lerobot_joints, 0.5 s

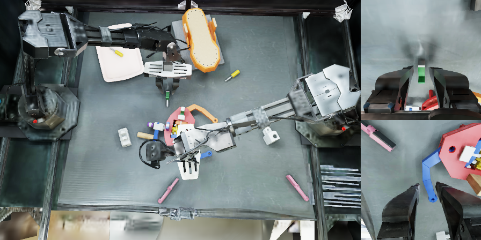R joints 17 29 -15 0 75 13, -152 -12 78, -1 -1 -100, 100 8 -1, 22. L joints 21 24 6 -15 65 -63, 85 68 24, -27 2 -96, -1 -100 -2, 24. Camera -284 22 937, 28 0 -96, 2 -100 1
{"right_j1.pos": 17.4, "right_j2.pos": 29.1, "right_j3.pos": -15.2, "right_j4.pos": 0.4, "right_j5.pos": 75.4, "right_j6.pos": 13.4, "right_grip.pos": 32, "left_j1.pos": 20.6, "left_j2.pos": 24.0, "left_j3.pos": 6.1, "left_j4.pos": -15.3, "left_j5.pos": 65.0, "left_j6.pos": -62.6, "left_grip.pos": 34}

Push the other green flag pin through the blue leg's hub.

{"right_j1.pos": 17.4, "right_j2.pos": 29.1, "right_j3.pos": -15.2, "right_j4.pos": 0.4, "right_j5.pos": 75.4, "right_j6.pos": 13.4, "right_grip.pos": 31, "left_j1.pos": 19.4, "left_j2.pos": 12.9, "left_j3.pos": 9.6, "left_j4.pos": -11.9, "left_j5.pos": 70.3, "left_j6.pos": -53.2, "left_grip.pos": 35}
